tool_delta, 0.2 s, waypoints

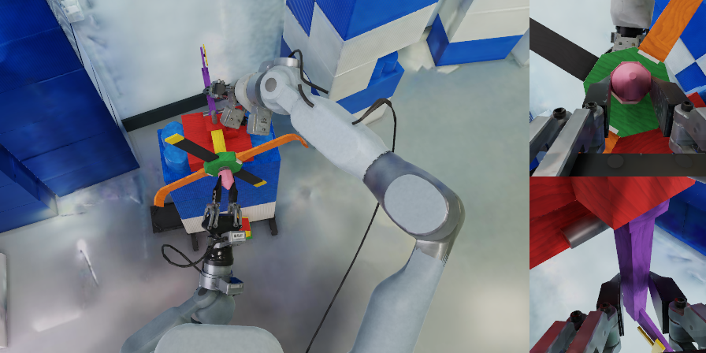R -115 972 640, -59 68 44, -80 -57 -17, 22. L -66 975 409, 9 -50 86, 85 49 19, 30. Camera 1570, 2 92 40, 100 -2 0

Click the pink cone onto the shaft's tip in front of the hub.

R500500500500500500492 L497500505500500500488
